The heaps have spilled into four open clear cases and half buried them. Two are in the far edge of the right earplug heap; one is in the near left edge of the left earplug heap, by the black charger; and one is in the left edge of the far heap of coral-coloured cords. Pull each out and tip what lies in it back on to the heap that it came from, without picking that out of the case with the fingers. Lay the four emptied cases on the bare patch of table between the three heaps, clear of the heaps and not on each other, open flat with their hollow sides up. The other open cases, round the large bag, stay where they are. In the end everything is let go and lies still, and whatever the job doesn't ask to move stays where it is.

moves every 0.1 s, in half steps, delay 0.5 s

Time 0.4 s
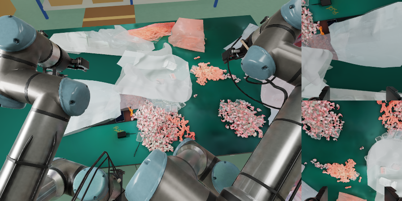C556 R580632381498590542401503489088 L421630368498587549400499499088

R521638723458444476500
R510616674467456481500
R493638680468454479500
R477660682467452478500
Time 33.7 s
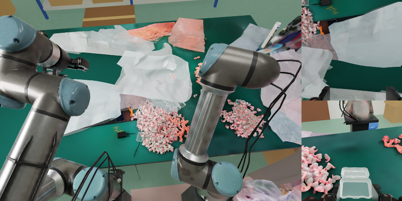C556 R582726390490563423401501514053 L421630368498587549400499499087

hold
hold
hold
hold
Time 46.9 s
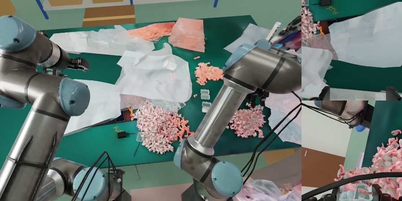C556 R636707370496537407491592538053 L421630368498587549400499499087

R499502502493564342490
R499502502495548379490
R499502502497534418490
R500502500500502497490
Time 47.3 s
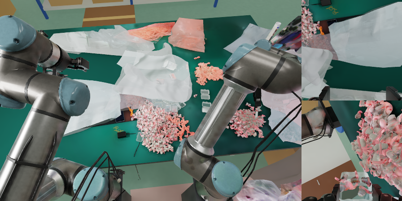C556 R636708370496537407565571526053 L421630368498587549400499499087

R500502500504474565490
R500502500506452619490
R500502500507438652490
R500502500508432670490
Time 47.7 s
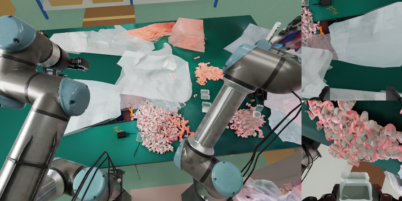C556 R636708370496537407595530508053 L421630368498587549400499499087

R499502502507428678490
R499502502507426685490
R499502502508422690490
R499502502507420698490
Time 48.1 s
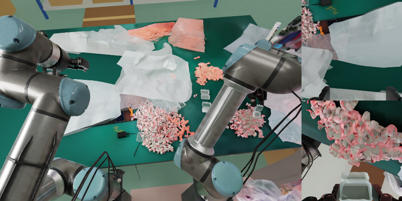C556 R636708370496537407576562521053 L421630368498587549400499499087

R499502502510418704490
R499502502510414712490
R502502501510412717490
R502502501510410724490
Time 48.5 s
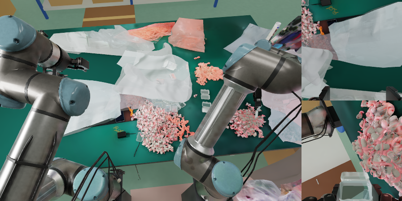C556 R636708370496537407515592536053 L421630368498587549400499499087

R499502502511408730490
R482472527509422692490
R466442552507438655490
R467442551506452616490
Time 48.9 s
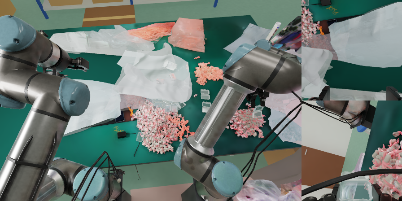C556 R636707370496537407454582535053 L421630368498587549400499499087

R472450544504468578490
R480470527502482544490
R489486514500492523490
R494496508500496510490
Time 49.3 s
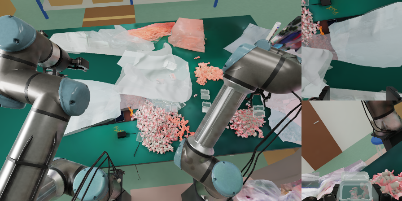C556 R636707371496537407407533518053 L421630368498587549400499499087

R496500505
R498502503
hold
hold
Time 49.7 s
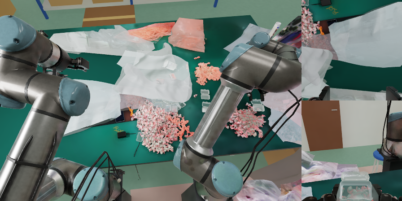C556 R632700376496537407400502505053 L421630368498587549400499499087

hold
hold
hold
R496506502501504498490
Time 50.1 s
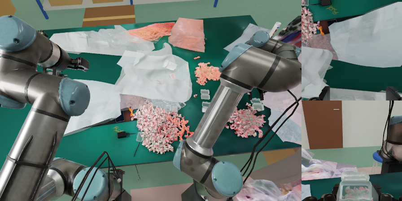C556 R632700376496537407400499504053 L421630368498587549400499499087

R480520513505514496490
R458542529510530493490
R436564552517550490490
R416584579522568487490
R400598608525582486490
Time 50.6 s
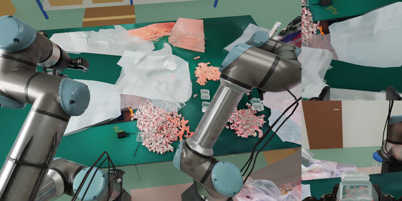C556 R632700377496537407400500504053 L421630368498587549400499499087

R392606634525592486490
R395604654524596488490
R404596666522596491490
R418582663518588496490
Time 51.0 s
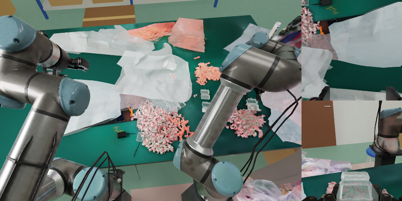C556 R626706380484542411402503519053 L421630368498587549400499499087

R436566647516576499490
R457546615512556501490
R473528577509536502490
R485516546504522501490
